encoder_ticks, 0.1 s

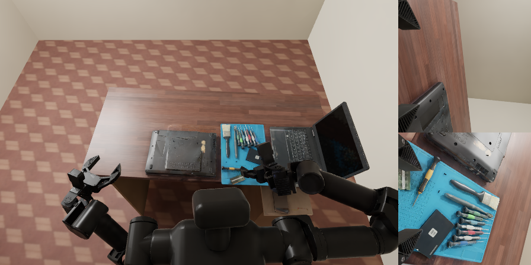R joints 18 -95 -33 -152 -141 35 -57, 344 -178 108, 57 20 -79, 34 -94 1, 85. L joints -2 8 58 -138 -11 54 -89, 378 438 122, 90 -36 -25, -38 -93 -1, 103. Camera -91 44 1098, 52 0 -85, -1 -100 -1
2255,971,1676,315,445,2445,1400,85,2022,2140,2708,476,1920,2661,1031,103

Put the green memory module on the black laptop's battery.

2322,812,1680,319,423,2323,1438,82,2022,2140,2708,476,1920,2661,1031,103
